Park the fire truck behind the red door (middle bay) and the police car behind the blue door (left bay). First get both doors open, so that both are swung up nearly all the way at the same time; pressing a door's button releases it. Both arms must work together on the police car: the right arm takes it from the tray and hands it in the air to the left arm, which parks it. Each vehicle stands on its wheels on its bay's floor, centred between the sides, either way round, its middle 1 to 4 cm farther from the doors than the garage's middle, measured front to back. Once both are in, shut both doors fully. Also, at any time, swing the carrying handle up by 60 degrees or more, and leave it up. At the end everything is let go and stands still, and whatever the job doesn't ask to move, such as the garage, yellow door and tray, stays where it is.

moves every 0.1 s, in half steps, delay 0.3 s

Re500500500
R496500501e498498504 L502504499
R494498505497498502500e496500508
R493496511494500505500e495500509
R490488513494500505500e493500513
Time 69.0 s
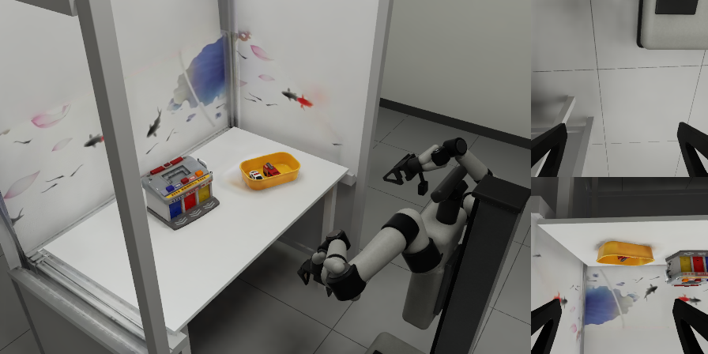C534 R615756641437561547439498421089e710772615 L546823560502600498580497439089e552735485

R487486516492500506500e490498516
R486484521492500509500e488500517
R485484522490500510500e485500520
R480482523489498512500e483500524
R478480527489498512500e483496527
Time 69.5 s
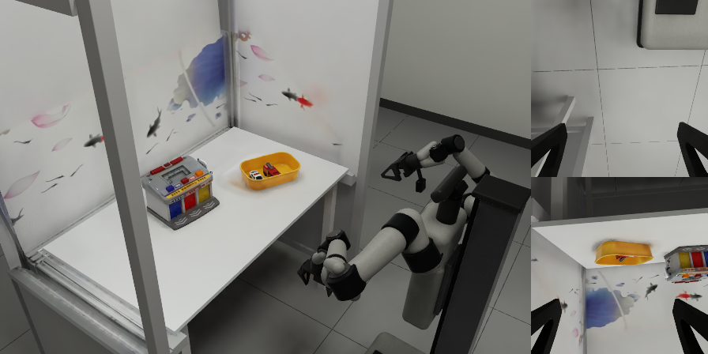C534 R613755645434562543439491421089e708772618 L546823560502600498580497439089e552735485

R478478530486500511500e481496528
R475478530486500511500e478494530
R472478532486500511500e477494532
R471476534484500512500e477492532
R468476533483498511500e474490531
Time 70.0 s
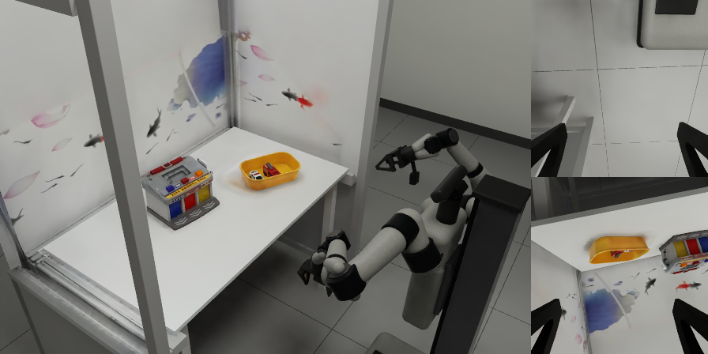C534 R608752652429561535442476422089e704772624 L546823560502600498580497439089e552735485

R465478533483498511500e472488532
R462480533482498509500e472486532
R460482530482498509500e471484531
R456484528482498507500e471480531
R455484523484498505500e468478531
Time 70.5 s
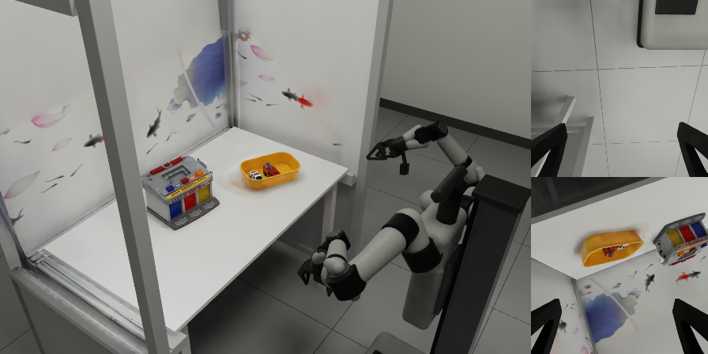C534 R599749661424561523445459427089e697769632 L546823560502600498580497439089e552735485

R452486523485498504500e470474529
R451488519484498502500e468472528
R451496516483498501500e469470525
R452498513486498498500e470468524
R451502509488498497500e469466522
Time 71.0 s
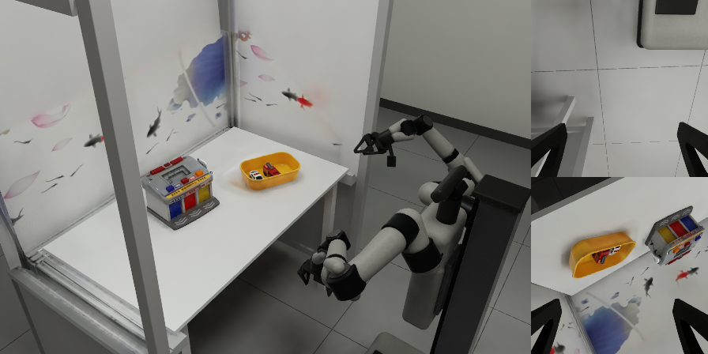C534 R587749667423562511447447434089e690764639 L546823560502600498580497439089e552735485

R450504504486498496500e469462519
R453506502488498494500e471460518
R456512499491498492500e471460515
R458514495493500491500e473458511
R464520493493500488500e476458509
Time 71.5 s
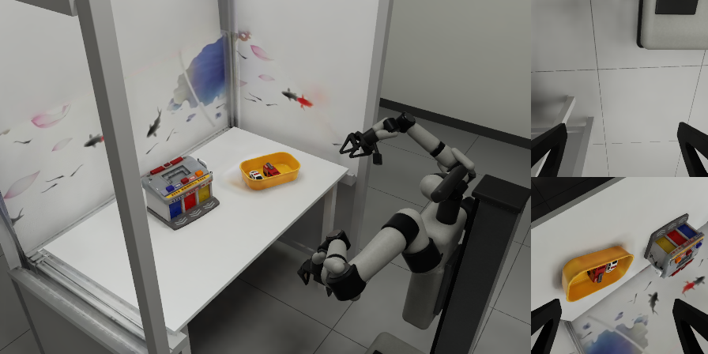C534 R575754669427568500445441441089e682756644 L546823560502600498580497439089e552735485

R469522494494500487500e477456506
R474526493497500487500e480456503
R480528491499502486500e483456501
R487532493500502484500e486456498
R493534495502502483500e486458496
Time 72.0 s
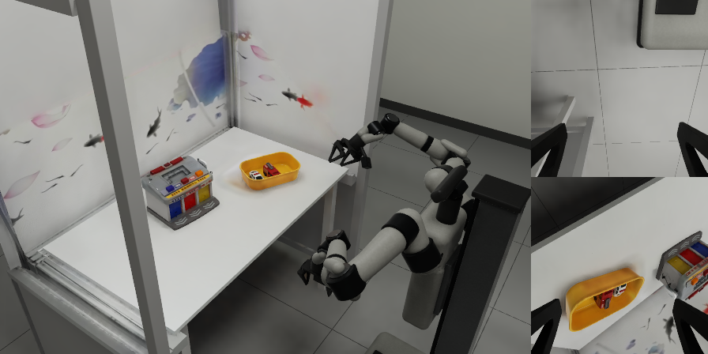C534 R567764667437577495438445444089e676746646 L546823560502600498580497439089e552735485

R500536497503504485500e489458493
R506536498505504483500e493460491
R515538503506504482500e494460489
R522536508509506483500e496460488
R523534507508504484500e497464487
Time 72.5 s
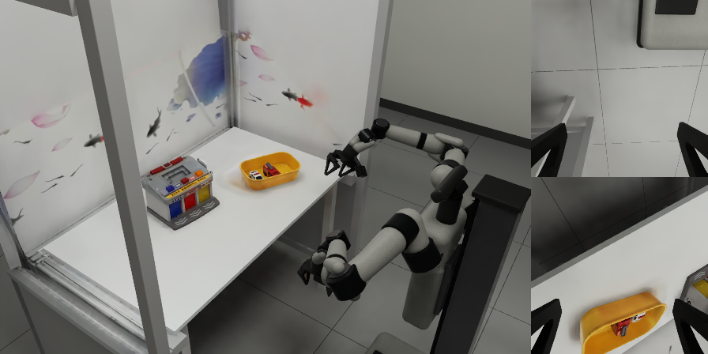C534 R567777665452587495428457445089e673736646 L546823560502600498580497439089e552735485

R530532512508504484500e497466487
R534530517510506484500e500468487
R534528514512506486500e502470486
R538526516510504487500e503470485
R542522520510504487500e503474485
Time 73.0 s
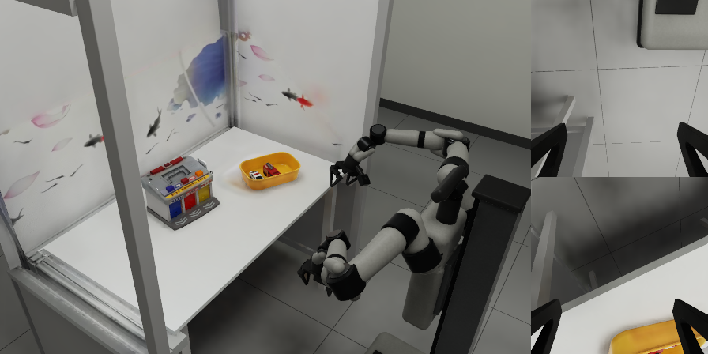C534 R576789667468595503420475446089e672727643 L546823560502600498580497439089e552735485

R540518522510506487500e504476486
R536516520510506490500e503478488
R536514520510504490500e503480488
R532510518508504491500e504484489
R525506516508504494500e503486490
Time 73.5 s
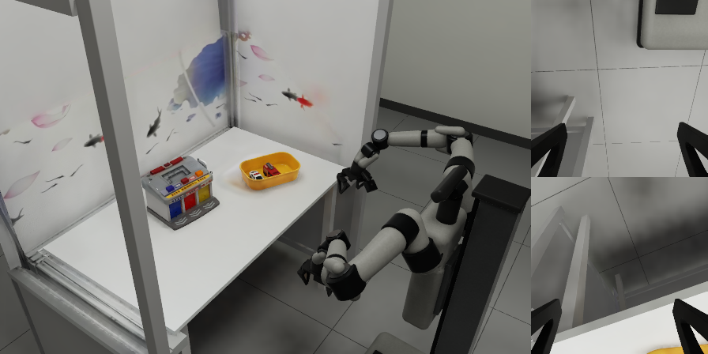C534 R588797670482598511415490448089e673721639 L546823560502600498580497439089e552735485

R524506514506502495500e504488492
R519504511505502496500e502492493
R512502508e502494496
R507500505502502499500e500496497
R502498506e499498498
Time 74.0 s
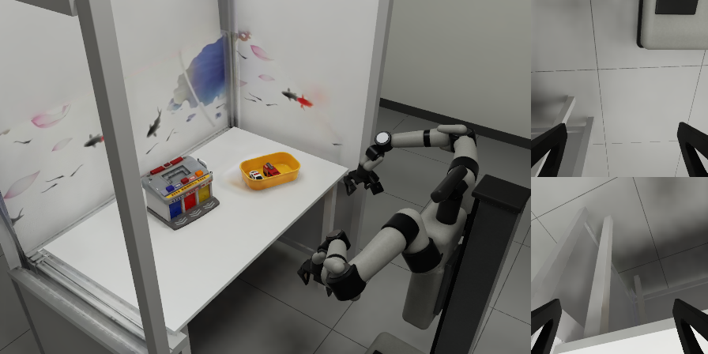C534 R596800674490598517414499450089e674718637 L546823560502600498580497439089e552735485

R497498502
hold
hold
hold
hold
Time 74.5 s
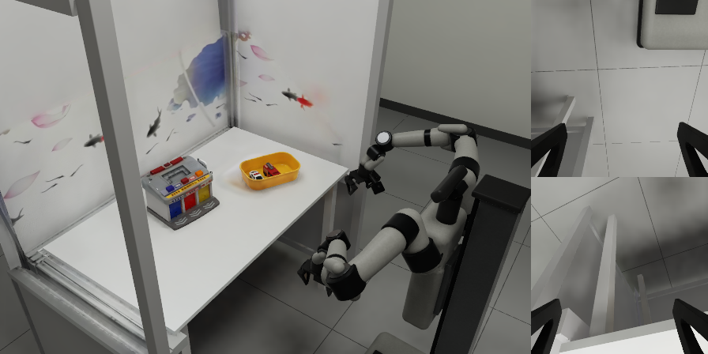C534 R596800675490598518413500450089e674717637 L546823560502600498580497439089e552734485

L490478513502500503460
L482458525505502506460
L463424547509502511460
L458402559510502513460
L454392567511504514461e503448526
L454398565512504511478e504446527
L445410572512504516500
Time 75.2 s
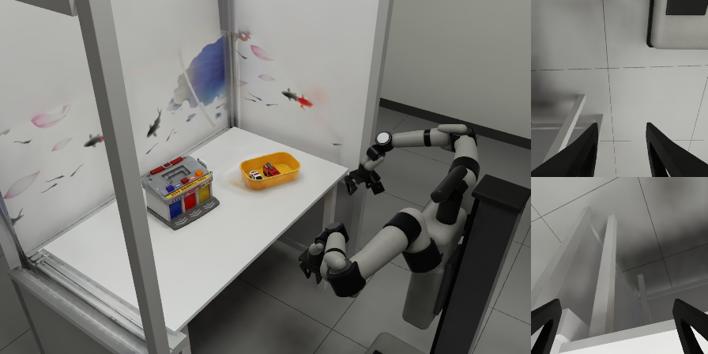C534 R596800675490598518413500450089e674717637 L540810568495600503579506438022e552730488

L444420580514504517500
L443448589514504517500
L435466595515504519500
L433480605517506518500
L432486610518508519500
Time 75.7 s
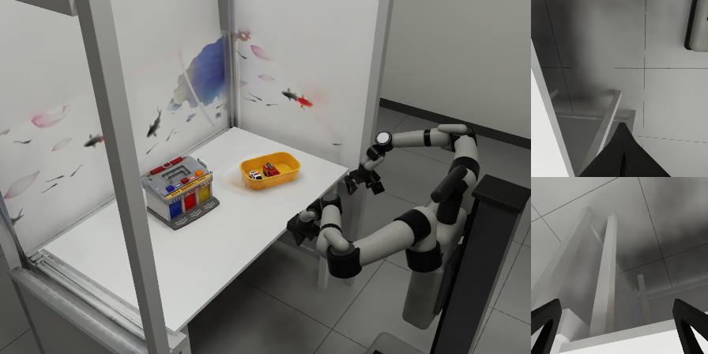C534 R596800675490598518413500450089e674717637 L526789586482597514576523439000e550724497

L449496587512506516500
L467500565509504511500
L483498534507502505500
L493496513
hold
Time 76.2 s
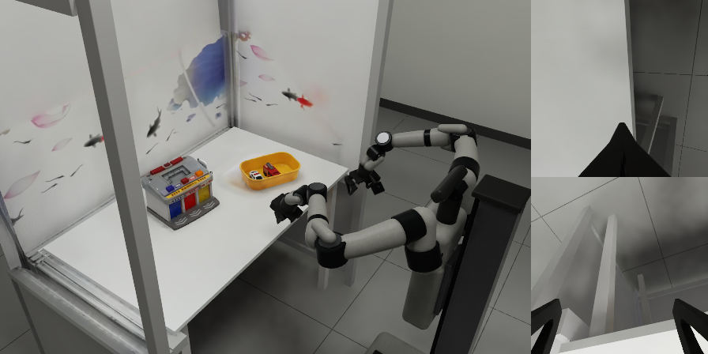C534 R596800675490598518413500450089e674717637 L511785608470592526569540439000e545730510

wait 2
R500486500e500486500 L497486500e500486500
R500472500e500472500 L497472500e500472500
R497460500e501462502 L497460500e500462500
R499456498e502456503 L498458497e497456500
R497454500e502454506 L496456498e497456500
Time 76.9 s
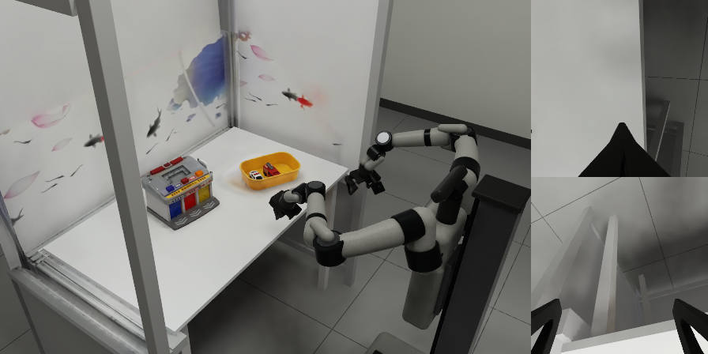C534 R597799675491598518413501451089e674715636 L511784611470591528568541439000e545729512

R500456497e502452506 L498458497e496454501
R502456499e504452505 L498456497e497454500
R502460496e503454508 L499456498e496458501
R500456497e503450508 L499458498e496456501
R502456499e502450506 L498456497e496454501
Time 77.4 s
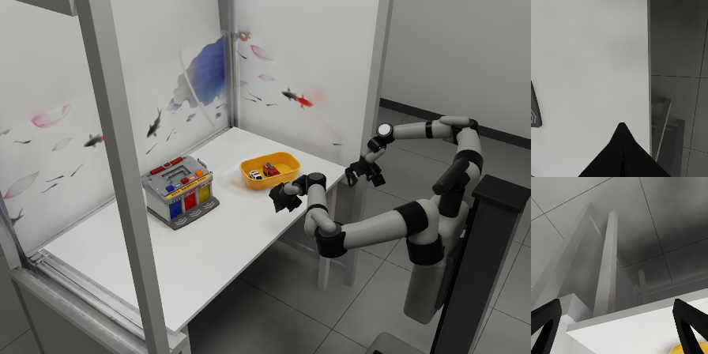C534 R597790675490598519413501451089e674707636 L511774611469591528568542440000e545721512

R503458498e502452503 L502454499e498452501
R503460500e504456505 L500458500e498456501
R500456497e503452508 L499458498e496454501
R500454497e504452505 L500458497e497454500
R503462498e504454505 L502460499e497458500
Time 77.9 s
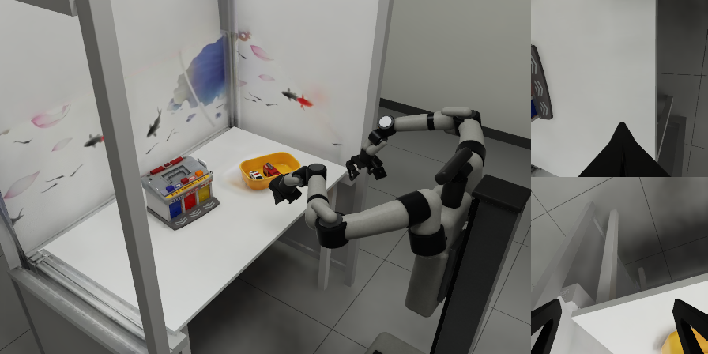C534 R596781675490598519413500451089e674699636 L511765611469591528568542440000e545712512

R502456499e503452508 L500456500e496456501
R503456500e504452505 L499456498e496454501
R503460498e503454508 L499458498e496456501
R502458496e503450508 L502458499e496454501
R502456499e504450505 L500458497e496454501
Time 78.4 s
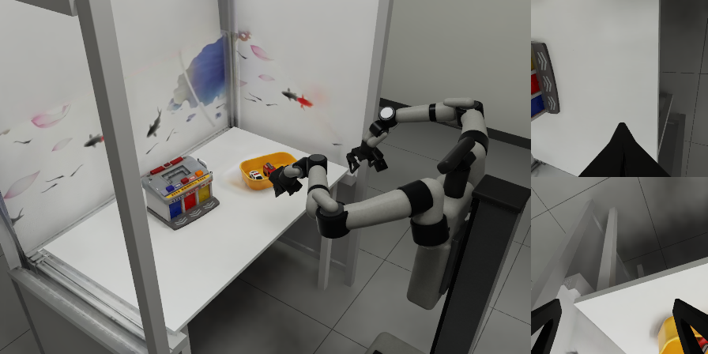C534 R596772675490598519413500451089e674690636 L511757611469591528568542440000e545703512

R502456499e502452503 L500454500e498454501
R503460500e504456505 L498456501e497458502
R502468499e505464506 L500468500e496468501
R503480498e504478505 L500482497e497480500
R503496498e502490503 L502494499e498492501
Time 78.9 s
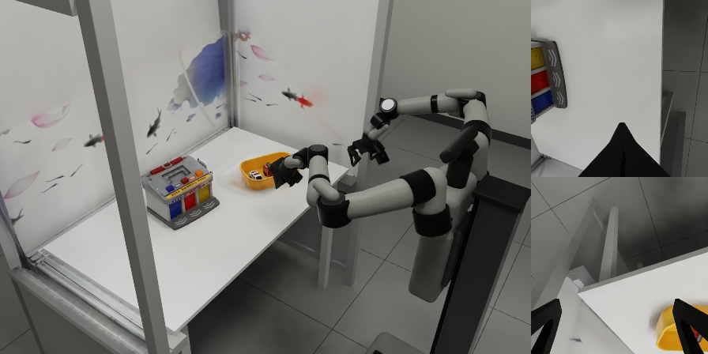C534 R596763675490598519413500451089e674682636 L510748610469591528568542440000e545696512

Re502494503 Le498496501
R504500499e502496503 Le498498501
R504500499e504496505 Le498498501
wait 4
B505502499
B509503499
B514505499
B517507500
B518508499
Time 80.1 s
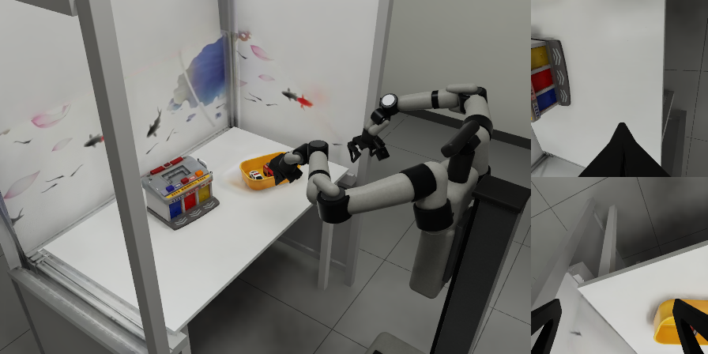C534 R596761675490598518413500451089e673679636 L510746611469591528568542440000e544693513

B518508499
B518508499
B518508499
B518508499
B518508499
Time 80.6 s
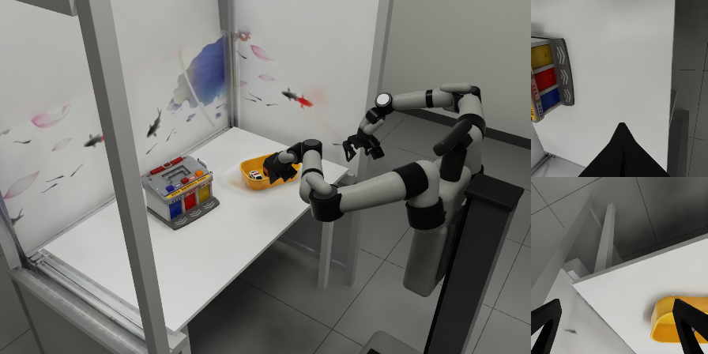C534 R590761677490598518413500451089e668679638 L505746613469591528568542440000e539693515

B518508499
B518508499
B517508499
B517508499
B517508499
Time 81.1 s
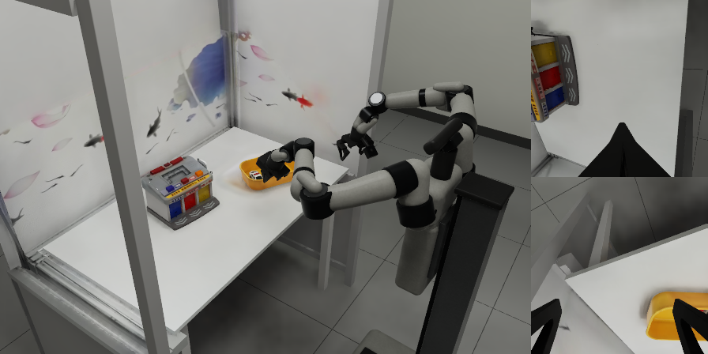C534 R585761679490598518413500451089e662679640 L499746615469591528568542439000e533693517

B518508499
B518508499
B518508499
B518508499
B518508499
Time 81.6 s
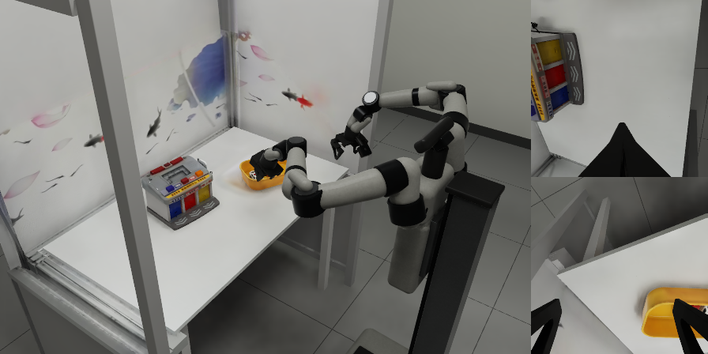C534 R579761681490598518413500451089e657679642 L493746617469591528567542439000e527693518

B518508499
B518508499
B518508499
B517508499
B517508499
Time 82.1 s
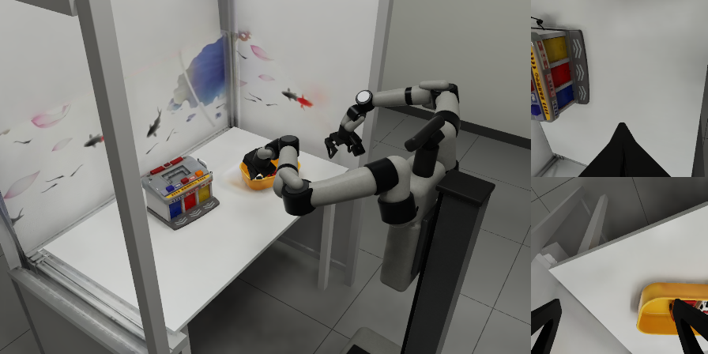C534 R573761683490598518413500451089e651679643 L488746619469591528567542439000e521693521

B517508499
B518507499
B518507499
B518508499
B518508499
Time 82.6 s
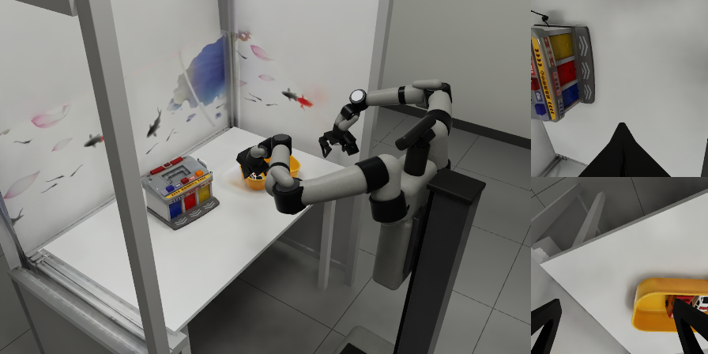C534 R568761685490598518413500451089e645679645 L482746621469591529567542439000e515693523

B518508499
B518508499
B518508499
B518508499
B518508499
